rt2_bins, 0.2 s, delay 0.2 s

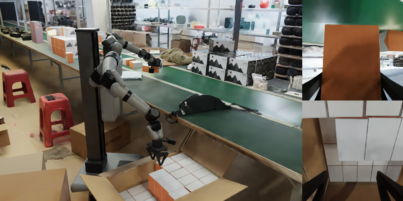R 353 -483 313, -1 -2 -100, 63 -77 1, 68. L 244 677 567, 22 80 -56, -96 27 0, 62. Camera 455 -1688 1092, -10 93 -34, 99 11 0

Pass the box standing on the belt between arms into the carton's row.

0 128 128 128 128 128 128 62 133 108 132 131 130 116 194
